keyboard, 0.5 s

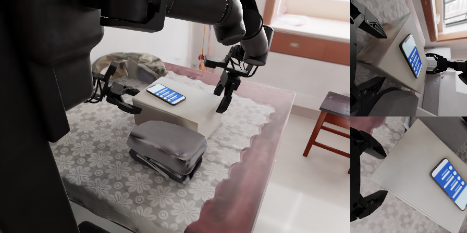R 175 648 954, -31 95 -2, -4 1 100, 92. L -120 657 979, 90 44 2, 2 0 -100, 103. Camera 749, 1 59 81, 100 -1 0

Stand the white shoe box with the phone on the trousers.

R> a2 r17 w2 x7 L> d1 r19
